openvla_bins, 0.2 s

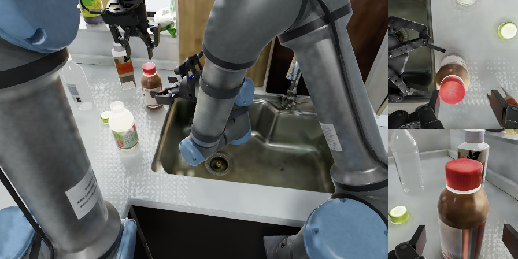R -112 -139 871, -78 -14 61, 55 -62 56, 87. L -162 -222 792, 1 68 74, -99 -12 12, 61. Camera 840, -1 -68 -74

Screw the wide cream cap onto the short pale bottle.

138 136 114 127 125 124 255 112 134 123 128 95 90 191
